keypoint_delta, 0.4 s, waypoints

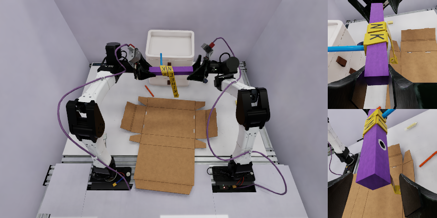R 111 587 542, -100 -5 -1, -4 51 86, 75. L -58 566 542, 100 6 1, 0 16 -99, 30. Camera 853, -1 86 51, 100 2 0

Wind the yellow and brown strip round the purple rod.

R500497502495593494506407509 L499509498501477535499524461
